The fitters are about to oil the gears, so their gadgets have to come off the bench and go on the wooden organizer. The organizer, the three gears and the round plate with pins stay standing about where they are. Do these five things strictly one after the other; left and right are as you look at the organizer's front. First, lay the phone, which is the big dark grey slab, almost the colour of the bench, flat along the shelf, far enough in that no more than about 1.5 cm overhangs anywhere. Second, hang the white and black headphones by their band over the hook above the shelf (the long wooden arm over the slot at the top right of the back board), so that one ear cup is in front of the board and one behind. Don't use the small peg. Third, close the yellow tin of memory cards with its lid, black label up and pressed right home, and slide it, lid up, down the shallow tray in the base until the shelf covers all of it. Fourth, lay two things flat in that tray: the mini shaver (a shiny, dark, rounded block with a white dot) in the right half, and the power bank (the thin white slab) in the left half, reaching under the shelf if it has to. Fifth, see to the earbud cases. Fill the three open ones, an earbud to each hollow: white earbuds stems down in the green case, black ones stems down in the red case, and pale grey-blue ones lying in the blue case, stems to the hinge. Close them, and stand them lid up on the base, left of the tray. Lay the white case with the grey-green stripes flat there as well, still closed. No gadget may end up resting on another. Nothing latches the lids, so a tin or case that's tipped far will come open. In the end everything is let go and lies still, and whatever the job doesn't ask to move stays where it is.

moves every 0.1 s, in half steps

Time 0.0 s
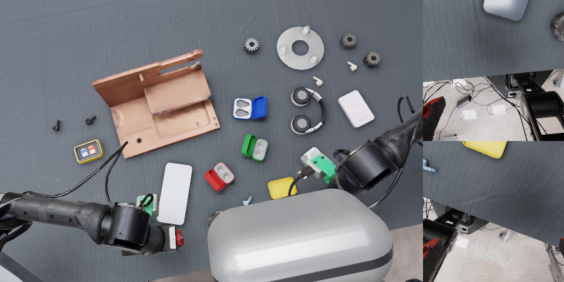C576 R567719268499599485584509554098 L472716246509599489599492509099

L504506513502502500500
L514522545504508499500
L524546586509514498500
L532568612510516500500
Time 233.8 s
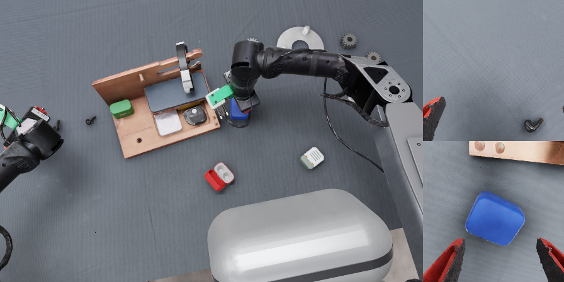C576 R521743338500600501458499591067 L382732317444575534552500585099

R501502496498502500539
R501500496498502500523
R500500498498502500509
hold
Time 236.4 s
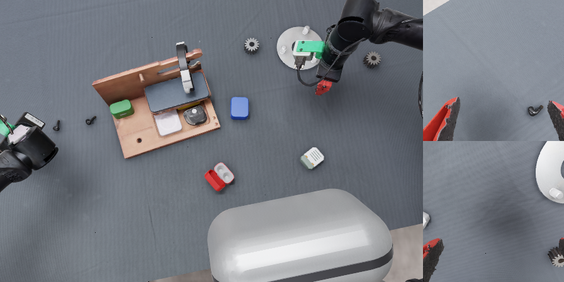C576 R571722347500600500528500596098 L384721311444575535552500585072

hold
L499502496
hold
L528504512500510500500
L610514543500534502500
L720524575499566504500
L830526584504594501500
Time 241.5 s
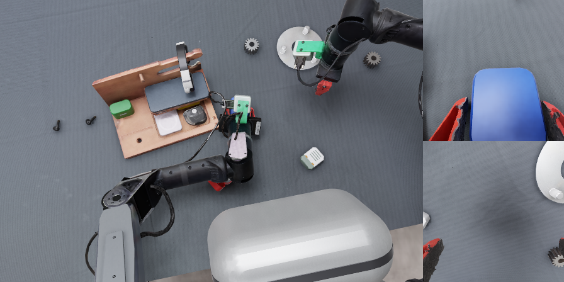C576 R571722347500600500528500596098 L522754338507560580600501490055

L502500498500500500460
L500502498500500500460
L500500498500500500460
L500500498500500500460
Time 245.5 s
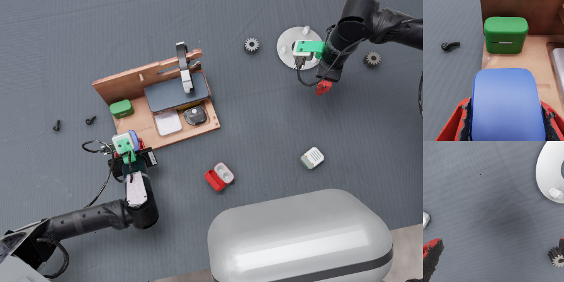C576 R571722347500600500528500596098 L448741309474559576595501531052

L487506491
L497504495
L499504496
L499506496
L499504496
L499504496
L499504496
L500502498
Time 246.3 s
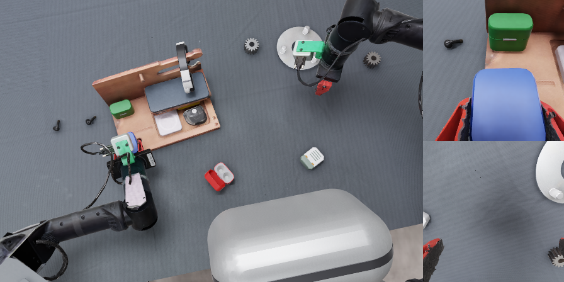C576 R571722347500600500528500596098 L448741309474560576595501532052

hold
hold
L499508504
L498518510
L498522512
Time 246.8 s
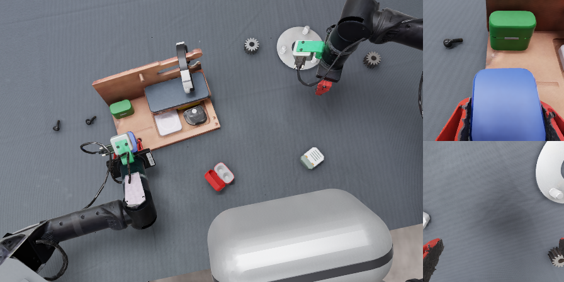C576 R571722347500600500528500596098 L447743309474560576595502532052

L500520512500502500490
L502518513
L497518514
L500520508
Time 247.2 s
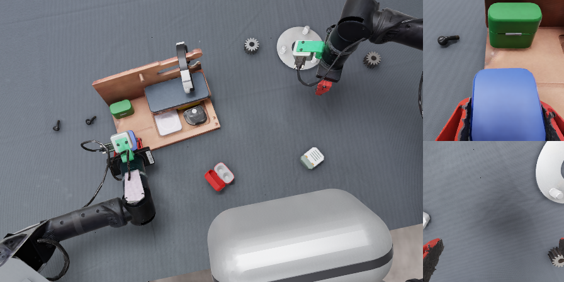C576 R571722347500600500528500596098 L446747312474560576595502531052

L505520505
L506518501
L504514501
L504506503
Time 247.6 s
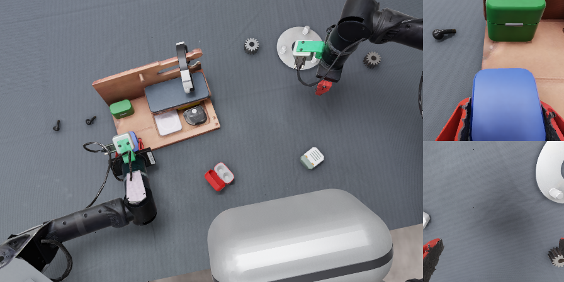C576 R571722347500600500528500596098 L446750312474560576595501531052

hold
L504500503
hold
L502500502500500500514
L502500502500500500509
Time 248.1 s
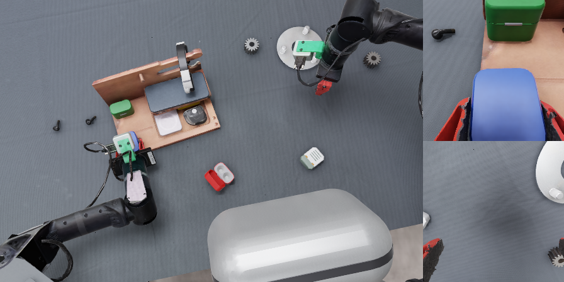C576 R571722347500600500528500596098 L447750312475560576595501531053

L502502500498500500507
hold
hold
hold
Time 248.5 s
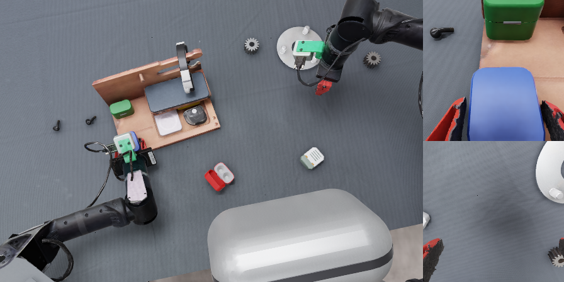C576 R571722347500600500528500596098 L447751312475560576595501531061

L499486494
L498472487500500502500
L494454480502500502538
L485446473500498502538
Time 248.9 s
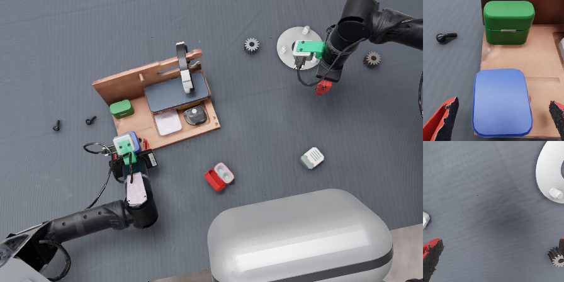C576 R571722347500600500528500596098 L448746310475560576595501530075

L468436476500500500524
L453430481500500500505
L438426482
L438426482
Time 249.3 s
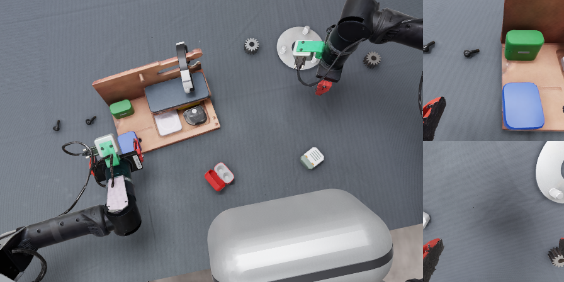C576 R571722347500600500528500596098 L440731305475561575595501530099

L461454489
L481484494
L499500496
L501502496
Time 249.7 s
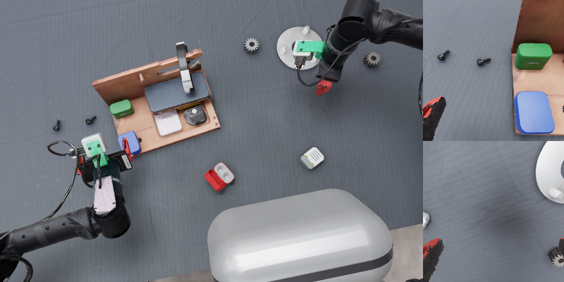C576 R571722347500600500528500596098 L436727305474560576595502531099

L499502496
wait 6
L473476503500502502500
L420418501
L377364495
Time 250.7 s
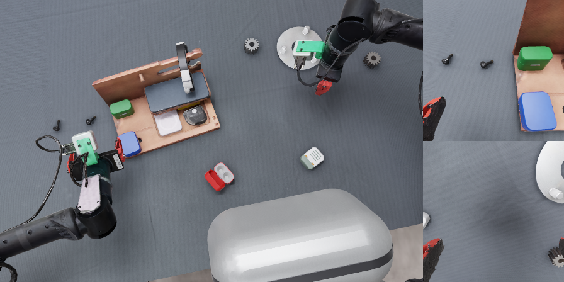C576 R571722347500600500528500596098 L430719304478562575596502527099

L385372486506492503500
L437434488506492501500
L482480497
L502496502
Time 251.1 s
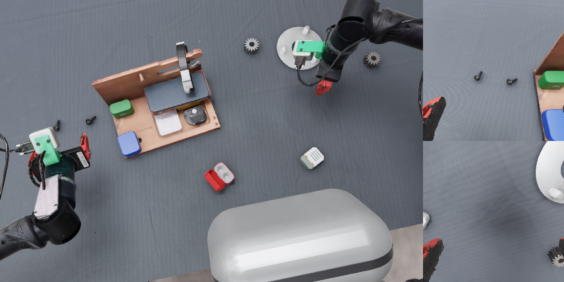C576 R571722347500600500528500596098 L418707302474561575595502531099

L502496502
L502498502
L502498502
hold
hold
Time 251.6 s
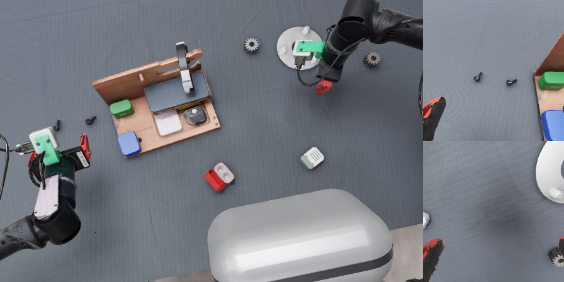C576 R571722347500600500528500596098 L418707302474560576595502531099

hold
R502510490500492500500
R503534464500472502500
R506562426497448506500
R514590387494432509500
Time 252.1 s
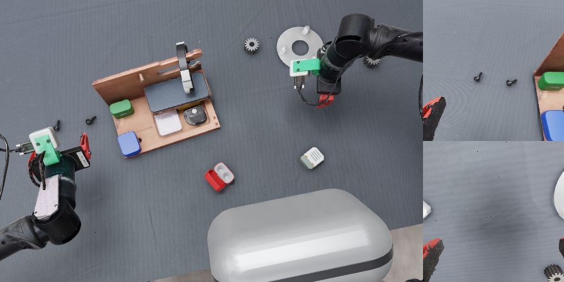C576 R569728338497600500500500600098 L418707302474560576595502531099

R516596361492424511500
R518586345491422515500
R515566346493430517500
R515546368493446515500
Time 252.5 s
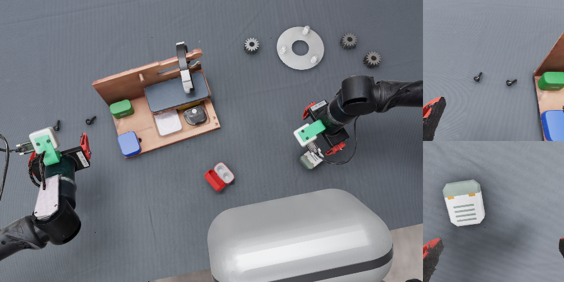C576 R570742310488599492448500585098 L418707302474560576595502531099

R515528413494466509500
R511514463497488504500
R506504491
hold
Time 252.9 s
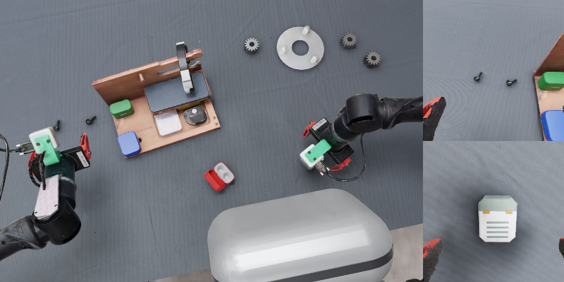C576 R571744302486598489439500580098 L418707302474560576595502531099

hold
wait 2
R500510500500500500467
R500520500500500500467
R498524498500500500481
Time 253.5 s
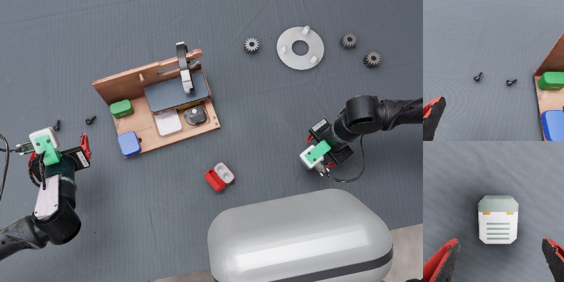C576 R571746302486598490440500580068 L418707302474560576595502531099

R498526498
R498526498
R498524498498500500500
R496522497
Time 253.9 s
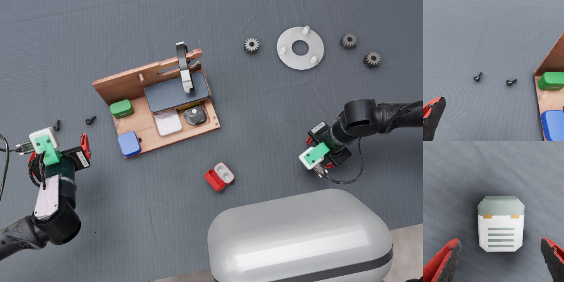C576 R572750302486599490440500580066 L418707302474560576595502531099

R494520499
R494520497
R494520497
R494520497
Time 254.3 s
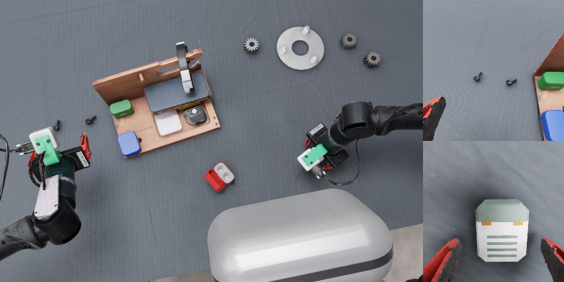C576 R571754302486599490440500580066 L418707302474560576595502531099

R494518499
R494512499
R496506499
R496502501
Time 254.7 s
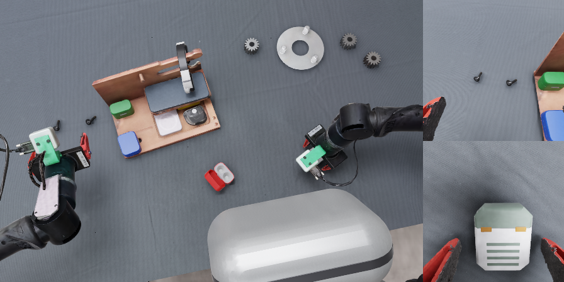C576 R571755302486598489440500580066 L418707302474560576595502531099

R498502502
R498502502500500500460
R498502502500500500460
R498502500500500500460
